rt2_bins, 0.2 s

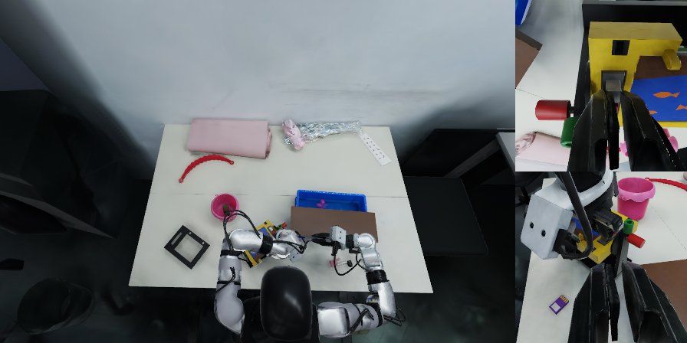R 252 -134 197, 14 93 -34, 99 -15 0, 10. L 271 -6 125, 28 20 -94, -61 80 -1, 9. Camera 15 51 1146, 47 3 -88, 4 -100 -1

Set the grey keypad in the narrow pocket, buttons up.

0 128 128 128 128 128 128 221 128 128 128 128 128 128 253
